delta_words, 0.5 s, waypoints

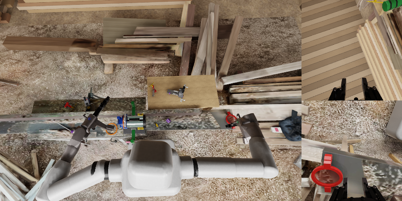R 585 1264 222, -6 100 7, -96 -4 -27, 30. L -293 1019 352, 47 17 86, -32 95 -2, 32. Camera 1349, -1 95 32, 100 1 0

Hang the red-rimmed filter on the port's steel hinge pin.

R right 67 down 24 near 2 tipnear 3 cw 7 tipright 3 close 1 L left 1 down 1 away 1 tipaway 0 open 1
